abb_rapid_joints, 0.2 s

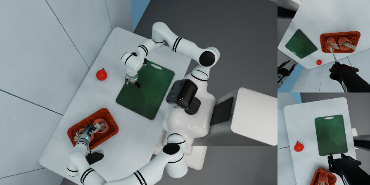R joints 79 89 -121 -84 -100 -102 -8, 308 -74 262, 0 0 -100, -98 20 0, 45. L joints -54 -43 155 70 31 49 49, 436 250 288, 30 -46 -83, 63 75 -19, 3. Camera 138 242 1312, 11 -26 -96, -92 -39 0
T_ROB_R: MoveAbsJ [78.6,89.4,-120.9,-83.8,-100.1,-102.5,-7.9], vmax, fine, tool0;
T_ROB_R: g_MoveTo 45.5;
T_ROB_L: MoveAbsJ [-54.3,-42.8,154.9,70.4,30.5,49.0,49.4], vmax, fine, tool0;
T_ROB_L: g_MoveTo 2.6;

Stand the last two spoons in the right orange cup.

T_ROB_R: g_MoveTo 46.4;
T_ROB_L: MoveAbsJ [-52.2,-46.2,155.8,71.2,31.5,44.8,50.6], vmax, fine, tool0;
T_ROB_L: g_MoveTo 0.0;
